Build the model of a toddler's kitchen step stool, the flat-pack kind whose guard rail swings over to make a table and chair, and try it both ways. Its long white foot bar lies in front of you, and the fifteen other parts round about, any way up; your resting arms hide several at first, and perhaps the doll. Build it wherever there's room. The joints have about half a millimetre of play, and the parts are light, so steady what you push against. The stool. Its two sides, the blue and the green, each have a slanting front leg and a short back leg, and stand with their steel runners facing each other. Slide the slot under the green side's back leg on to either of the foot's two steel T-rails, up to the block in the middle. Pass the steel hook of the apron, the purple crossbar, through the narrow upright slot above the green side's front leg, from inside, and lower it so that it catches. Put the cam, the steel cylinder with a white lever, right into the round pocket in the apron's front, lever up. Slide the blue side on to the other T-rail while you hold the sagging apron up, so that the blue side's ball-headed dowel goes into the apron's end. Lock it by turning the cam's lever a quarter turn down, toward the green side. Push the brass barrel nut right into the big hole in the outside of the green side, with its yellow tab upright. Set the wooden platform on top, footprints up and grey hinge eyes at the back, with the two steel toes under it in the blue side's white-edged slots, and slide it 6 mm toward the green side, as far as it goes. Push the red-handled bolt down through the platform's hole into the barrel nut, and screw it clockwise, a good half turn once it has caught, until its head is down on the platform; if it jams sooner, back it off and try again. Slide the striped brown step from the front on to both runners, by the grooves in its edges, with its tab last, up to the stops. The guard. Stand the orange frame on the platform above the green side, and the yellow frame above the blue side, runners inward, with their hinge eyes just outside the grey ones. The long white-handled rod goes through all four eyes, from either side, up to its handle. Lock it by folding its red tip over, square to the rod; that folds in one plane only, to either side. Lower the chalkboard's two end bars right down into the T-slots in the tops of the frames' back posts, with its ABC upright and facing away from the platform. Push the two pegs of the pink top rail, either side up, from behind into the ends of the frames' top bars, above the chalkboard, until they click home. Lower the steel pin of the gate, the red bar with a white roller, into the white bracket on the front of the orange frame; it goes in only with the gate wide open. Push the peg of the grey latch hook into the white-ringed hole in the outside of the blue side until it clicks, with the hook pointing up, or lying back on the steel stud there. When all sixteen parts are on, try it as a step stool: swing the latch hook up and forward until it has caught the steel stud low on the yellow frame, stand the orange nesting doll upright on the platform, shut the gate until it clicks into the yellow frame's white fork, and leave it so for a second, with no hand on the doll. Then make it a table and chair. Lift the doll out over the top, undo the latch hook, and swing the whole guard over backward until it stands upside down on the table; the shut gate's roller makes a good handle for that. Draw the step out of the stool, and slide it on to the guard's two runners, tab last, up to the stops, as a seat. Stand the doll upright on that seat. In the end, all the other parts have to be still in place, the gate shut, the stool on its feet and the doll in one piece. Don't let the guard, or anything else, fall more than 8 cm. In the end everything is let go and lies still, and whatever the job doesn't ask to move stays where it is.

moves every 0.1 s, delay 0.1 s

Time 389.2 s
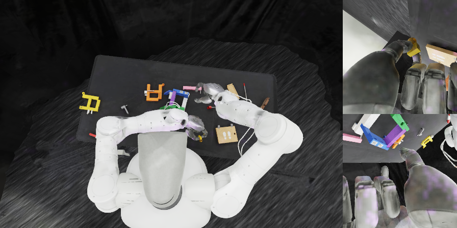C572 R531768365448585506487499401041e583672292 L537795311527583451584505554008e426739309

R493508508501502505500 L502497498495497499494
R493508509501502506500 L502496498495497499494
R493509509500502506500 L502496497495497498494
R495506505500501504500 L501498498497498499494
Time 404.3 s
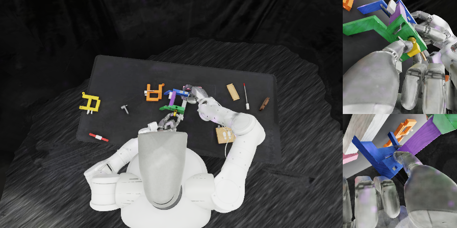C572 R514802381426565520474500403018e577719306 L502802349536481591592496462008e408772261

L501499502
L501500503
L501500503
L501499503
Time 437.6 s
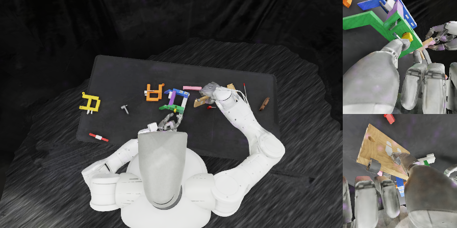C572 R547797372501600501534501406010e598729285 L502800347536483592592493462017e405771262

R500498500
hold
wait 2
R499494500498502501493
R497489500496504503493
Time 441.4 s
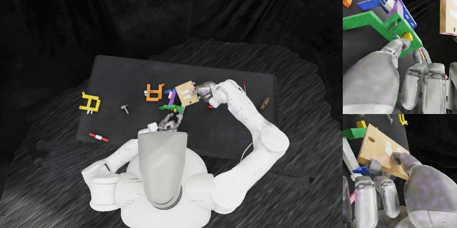C572 R523772369411541481472416453010e597717290 L502800347536483592592493462018e405771262

R491508499489513508493e499497502
R491510499489512508493e498496504
R491510499490512509493
R495506499494507505493
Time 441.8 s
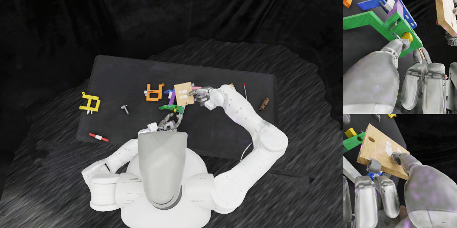C572 R520776369404526494477407472010e597717290 L502800347536483592592493462018e405771262

R495507499495506504493
R493509500492509506493e497496505
R494509499493508505493e496493506
R496507500496506504493
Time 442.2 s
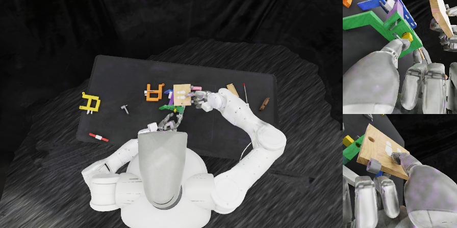C572 R517779369402518503482403484010e596718291 L502800347536483592592493462018e405771262

R495508499495506505493
R495509499495506504493
R496508500495506504493e496497504
R497505500497504503493e496493505
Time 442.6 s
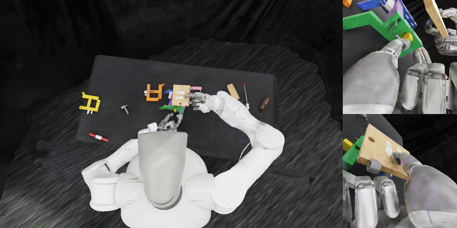C572 R515783369401512511488401492010e596719291 L502800347536483592592493462018e405771262

R498504500499502501493
R498505500498502502493
R498506500497503502493
R497505500498503502493
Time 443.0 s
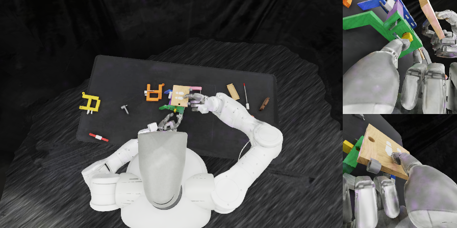C572 R515785369402509515490401496010e594718293 L502800347536483592592493462018e405771262

R497505499498502502493
R498504499498502501493e496495505
R499504500499502501493e496493505
R498503501499502501493
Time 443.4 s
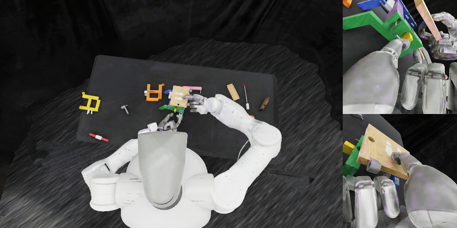C572 R514787369402507519493400500010e594718294 L502800347536483592592493462018e405771262

R498503500
R499503500499501501493
R499502500499501502493
R499502500499502501493
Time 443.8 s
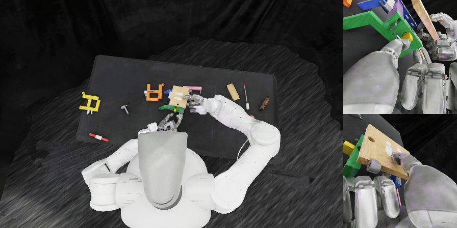C572 R513788369402506521494400502010e593718294 L502800347536483592592493462018e405771262

R499503500e497496503
R499504500499501501493e496496504
R498503500499501502493
R499503500
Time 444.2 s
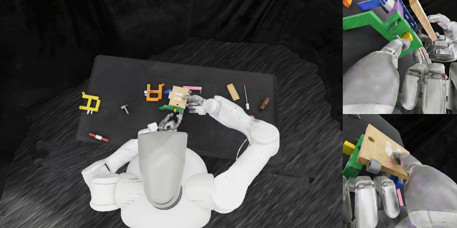C572 R513789369403505523496400503010e592718295 L502800347536483592592493462018e405771262

R499503500499501501493
R499502500
hold
hold
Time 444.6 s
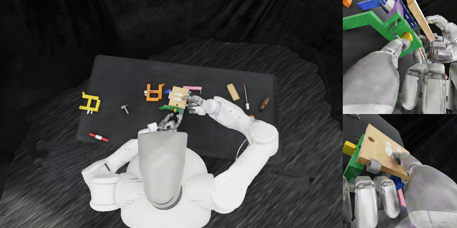C572 R513790368403504524497400504010e592719295 L502800347536483592592493462018e405771262

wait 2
R499501500500502500493
R499503500501503500493
R499503500
R499503500501503500493
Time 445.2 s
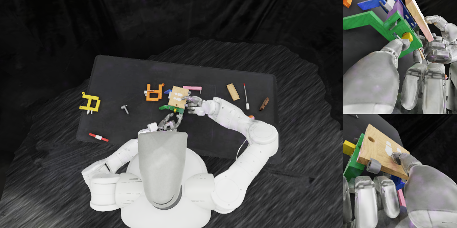C572 R512791369403504526497400504010e592719295 L502800347536483592592493462018e405771262

R498503500501503500493
R499503500501502500493
hold
hold
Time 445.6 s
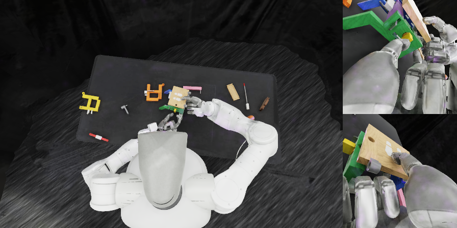C572 R512792369404503529497400502010e592720295 L502800347536483592592493462018e405771262

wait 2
R499500500
R499501499
R500502499
R500503500
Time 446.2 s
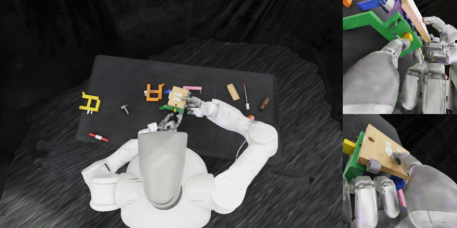C572 R512792369404503529497400502010e592720295 L502800347536483592592493462018e405771262

R500503500
R500503500
R500504500
R499504500
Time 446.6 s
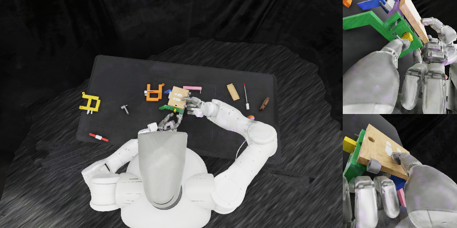C572 R512794369404503529497400502010e591721295 L502800347536483592592493462018e405771262

R499504499
R500503499
R500503500
R500504500
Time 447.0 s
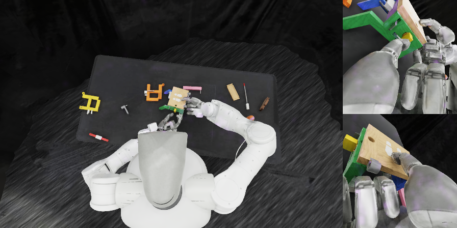C572 R512795369404503529498400502010e591721296 L502800347536483592592493462018e405771262

R500504499
R500502499
R500502499
R500502499
R500502499
R500502499
R500502499
R500502499
R500502499
R500502499
R500502498
R500502498
R500502499
hold
R500502499499500500514
R500502499499500500509
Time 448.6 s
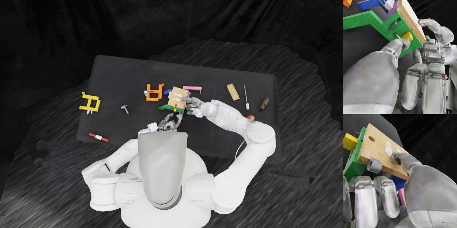C572 R512795369404503529498400502010e590722296 L502800347536483592592493462018e405771262

R500502498499500500505
hold
hold
hold
R501500499500500500518
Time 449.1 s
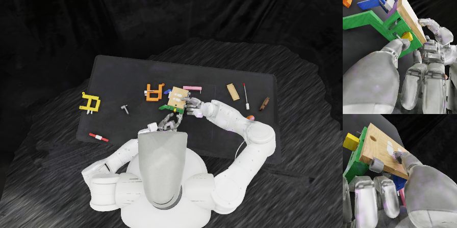C572 R512796369404503529498400502015e590722296 L502800347536483592592493462018e405771262

R502499497500500500518
R501498497500500500510
R501498498
R501498499
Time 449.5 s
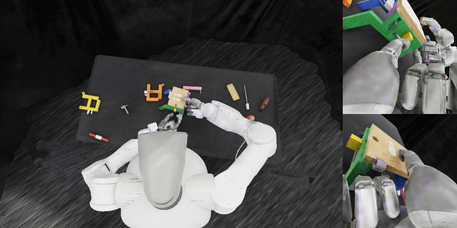C572 R512796367404503529498400503031e591722295 L502800347536483592592493462018e405771262

hold
hold
hold
R504499500 L501495501502501502500
R507499499 L502489503504501504500
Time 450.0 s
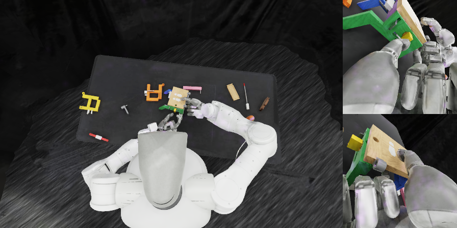C572 R512795367404503529498400503031e592721295 L502800347537483591592494462018e405770262

R509499498 L502487504505501505500
R510498497501500500500 L502487503506501505500
R511498497 L502487503506501505500
R511498498 L502487504506501505500
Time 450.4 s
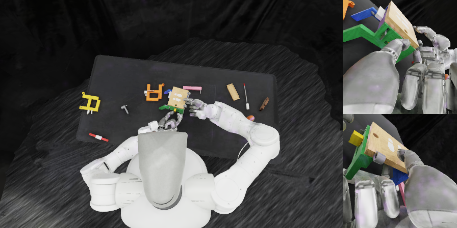C572 R516795366405503530498400502031e594720293 L503794348539478589592503460018e404769264

R508499499 L502491503504501504500
R508496499502499499500 L503491503505501504500
R510493499504499498500 L503489504506501505500
R512492500504499498500 L503488505507501505500
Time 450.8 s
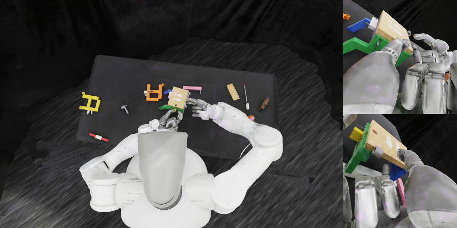C572 R520794365404503529496400500031e596719291 L504790350542474587591512460018e403768266

R513493501504499498500 L503488504507501506500
R508495500 L502492503504500504500
R507494501504498498500 L502493503505500504500
R508491501507497497500 L503491504507501505500
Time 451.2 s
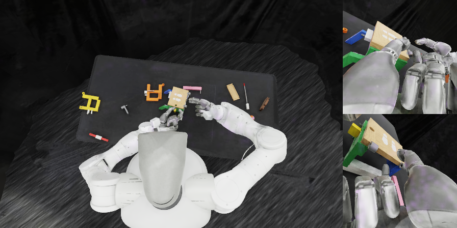C572 R525791365404505528493400495031e598717289 L505786352545469584589522461018e403767268

R510489502508498496500 L504489505507501506500
R510490502507498496500 L504490505507501506500
R509491501508497495500 L504489505508502506500
R508491500510497495500 L504488505509502507500
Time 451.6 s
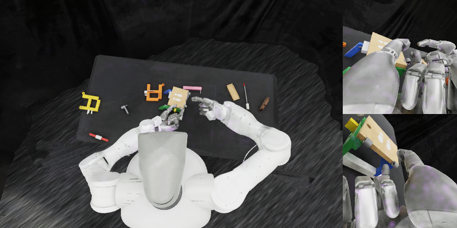C572 R529787366403508525487402483031e601714287 L506781354549464579586533462018e403766271

R508491501510497495500 L504488506509501508500
R506495501506498497500 L502493504506500505500
R505496500506498496500 L503492503506501505505
R505495499509497495500 L504489505508502507505
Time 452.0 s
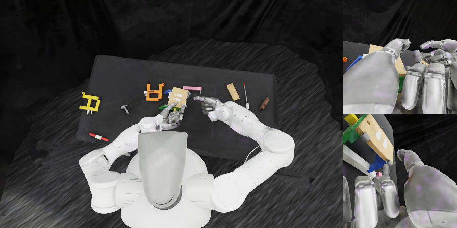C572 R531785366403512522481406471031e602712285 L508777356553460574582545465018e403764274

R506494500511497495500 L504488506510502507500
R505496499511497494500 L505489506510501507500
R505497499511496494500 L505488506510501508500
R504497499510496494500 L505489505510502508500
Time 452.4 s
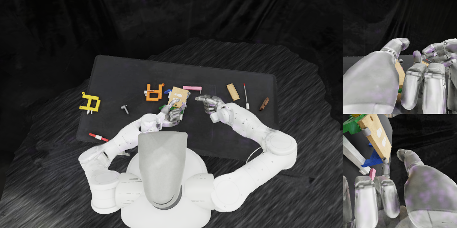C572 R534783365404518519475414456031e604711283 L510772358559455567576558471021e403762278

R503498498510497494500 L505490506510502507506
R502500497511497494500 L505489506511502508506
R502500497510497495500 L505490505510502507500
R501501497510496494500 L505491506510502507500
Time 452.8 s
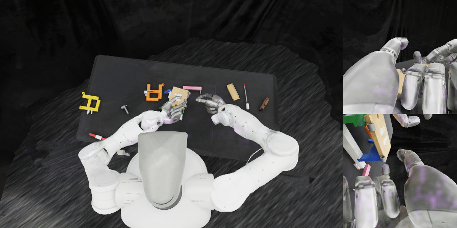C572 R535783364405524518470424442031e604710282 L512768360566452558568570479026e403760282

R500503496512496493500 L506490506511502508500
R499503497510497495500 L505491504509501507500
R498505496510497495500 L505491504510502507506
R497507494512496493500 L506490506512503509506
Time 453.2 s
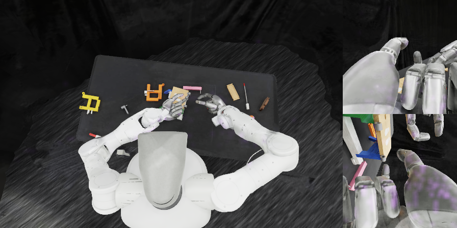C572 R535784363406530517467437430031e605711281 L514764363573451549560579489027e404757286

R497505495509497495500 L504492505509502506500
R496506495509497495500 L504493504509502506500
R494510494512496493500 L506492504512502508500
R495509495509496495500 L505493504509502506500
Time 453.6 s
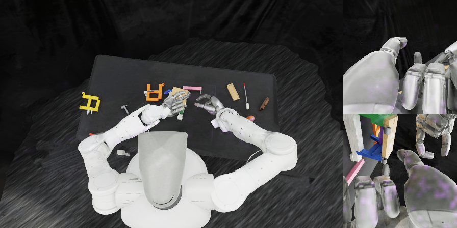C572 R533787361409538518465455418031e604712283 L516760365580453537550587502031e405754291

R495508495507497496500 L504495504507502505506
R494510494509497495500 L505494504509502506506
R493511493510497495500 L505493504510502507500
R496507496506498497500 L503496502506502504500
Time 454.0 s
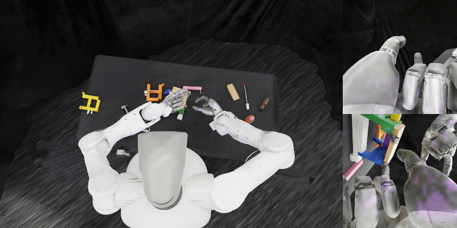C572 R531791359411542519466469411031e602715284 L518757367585456529543590512035e406751294

R495507496505498497500 L503498502505502503500
R494509495507498496500 L504498502507502505500
R493511494507497496500 L504496502507502505500
R492511494507497496500 L504496502507502505500
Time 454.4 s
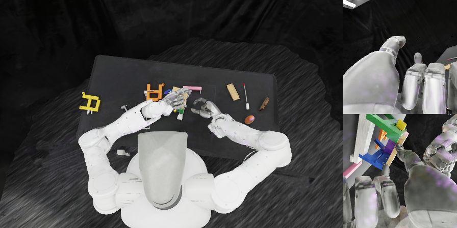C572 R529794357413545520467478408031e601717286 L519757368588458523538590519036e406749296

R495507496504498497500e500510498 L502497502505501503500
R495507496504499498500e500511496 L502498502504501503507
R495510496505499497500 L503499502505501504507
R492511495505498497500 L503498502506502504500
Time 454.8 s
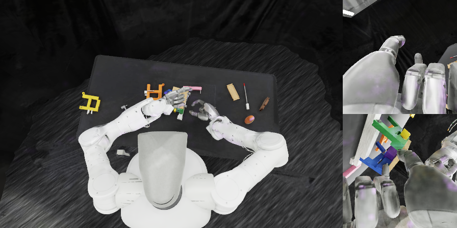C572 R526798355415547522469486406031e600721286 L520755369590461519534591525040e407747298

R492511495505498497500 L503498502506502504500
R492511494505498497500 L503497502506502504500
R495506497503499499500e500511495 L502498500503501502500
R495506497503499499500e501512494 L503498502507502505500
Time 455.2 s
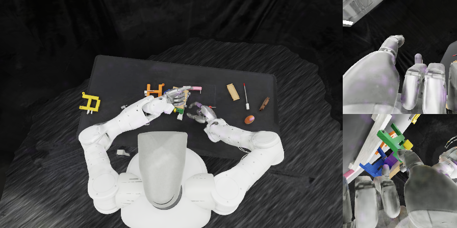C572 R523802353416549523471494404031e597724288 L521754369593465513530590532041e408745300

R495510496503499498500 L505498504512503509500
R495507497 L504497503509502506500
R498502499 L504499503509503506506
L506499505513504509506
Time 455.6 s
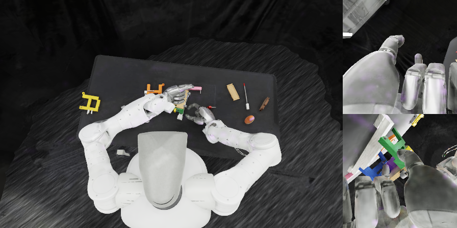C572 R521805352417550523472498404031e597728287 L522754371596472506523587543042e409742302

Re504506493 L506498505514505511506
Re504507491 L506500505514505511500
L505501506514505511505
L505502505514505511500
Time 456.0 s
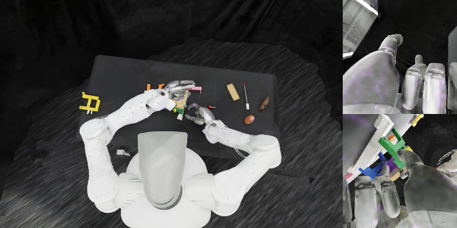C572 R521805352417550523472498404031e597729285 L525754373599487495514579560049e411737306

L504503506514505511500
L504504506514505511500
L504504506514505511505
Re503506492 L503505506514505511505
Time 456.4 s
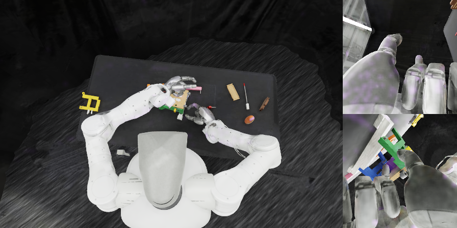C572 R521805352417550523472498404031e597730285 L526755376599505487507566575052e414732309

Re503506492 L502506507514505511505
L502507507514505512500
L502508508513505512500
L501509508513506512500
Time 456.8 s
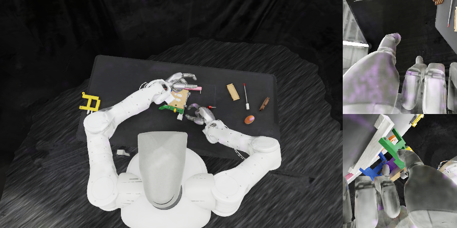C572 R521805352417550523472498404031e598731283 L527758379595525483503550587057e418727312

L500509508513506512500
L499509508512505512500
L500506505507503507500
Re502505494 L499506505507503506500
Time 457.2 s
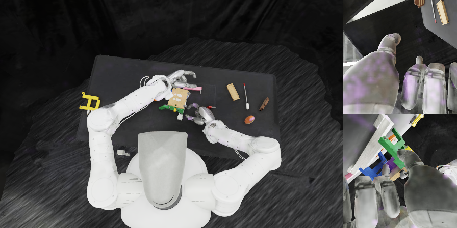C572 R521805352417550523472498404031e598731283 L527762382588543482502534594057e422723314

Re502505493 L498509507510504509500
L498507506508503508500
L498507506507503508500
L497509508509504509500
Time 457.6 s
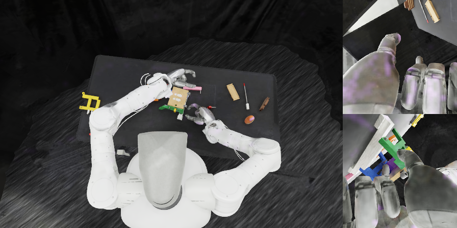C572 R521805352417550523472498404031e598732282 L526765385582555484504523597057e424721314

L498508506508503508500
L497508506507503508500
L496509509508503509500
L497509508508503509500
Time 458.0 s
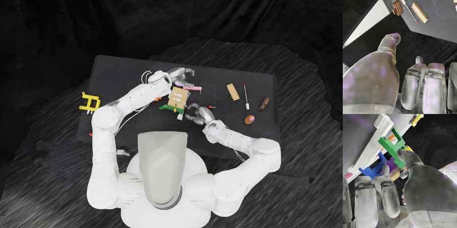C572 R521805352417550523472498404031e599732281 L525769388574566488506511599057e428719315

L497509507507503508500
Re502504495 L495509508507503508500
Re502505494 L495509508507503509500
L497506505505502506500
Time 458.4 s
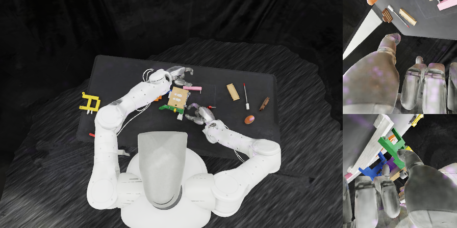C572 R521805352417550523472498404032e599733280 L523773392565576493509501600057e431718316

L498506505504502505500
L496508507505502506500
L497508506505502506500
L497507505505501506500
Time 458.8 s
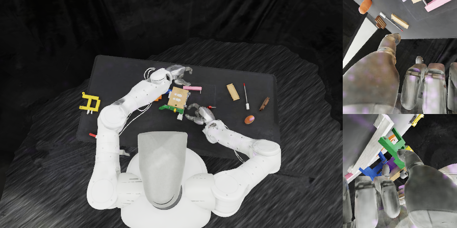C572 R521805352417550523472498404032e599733280 L521776395558582497512494599057e434718316

L497506504504501505500
L497505505503501504500
L498506504503501503500
L498506502502501503500
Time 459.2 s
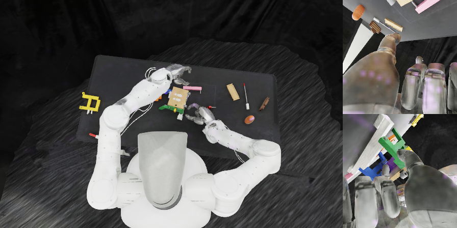C572 R521805352417550523472498404032e599734280 L520779397552585502514489598057e436718316

L498505503502501503500
Re501504495 L498505503502501503500
Re501504495 L499505501502501502500
L499504501502501502500
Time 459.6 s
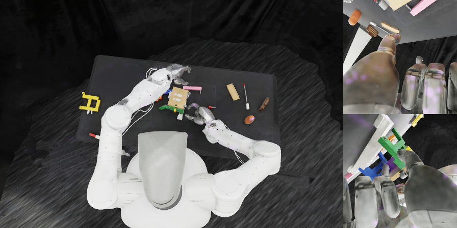C572 R521805352417550523472498404032e599734279 L519781398549587504516487598057e438718316

L499503502
L499503502501501502500
L499504501
L499503501501501502500
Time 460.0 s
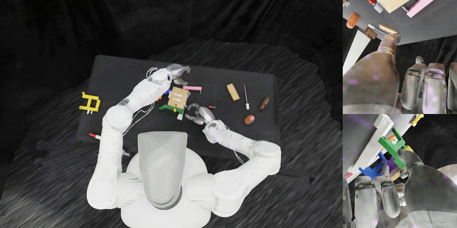C572 R521805352417550523472498404032e599735279 L518782399547588505517485597057e439719316

L499503501
L500502501501500501500e499506499
L500503501501500502500e499506499
L498504501501500502500
